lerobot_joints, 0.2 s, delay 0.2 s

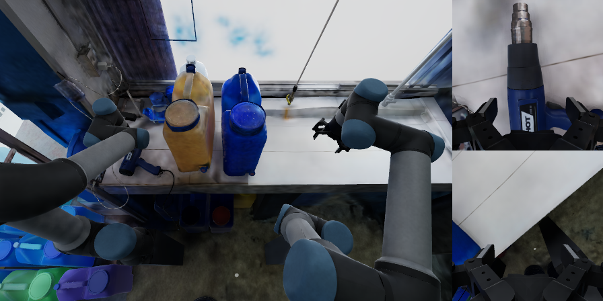R joints -205 -116 116 -89 -89 17, 331 -387 316, -1 1 -100, -67 -75 -1, 85. L joints -187 -84 124 -131 -90 5, 459 464 102, 1 0 -100, -20 -98 0, 85. Camera -85 15 1028, 48 -2 -88, -1 -100 1
{"right_j1.pos": -204.7, "right_j2.pos": -116.1, "right_j3.pos": 115.9, "right_j4.pos": -88.9, "right_j5.pos": -89.5, "right_j6.pos": 17.1, "right_grip.pos": 100, "left_j1.pos": -186.8, "left_j2.pos": -83.6, "left_j3.pos": 124.5, "left_j4.pos": -131.4, "left_j5.pos": -90.0, "left_j6.pos": 4.7, "left_grip.pos": 100}

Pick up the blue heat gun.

{"right_j1.pos": -204.7, "right_j2.pos": -116.1, "right_j3.pos": 115.9, "right_j4.pos": -88.9, "right_j5.pos": -89.5, "right_j6.pos": 17.1, "right_grip.pos": 100, "left_j1.pos": -185.6, "left_j2.pos": -81.4, "left_j3.pos": 125.2, "left_j4.pos": -133.9, "left_j5.pos": -90.2, "left_j6.pos": 4.0, "left_grip.pos": 100}
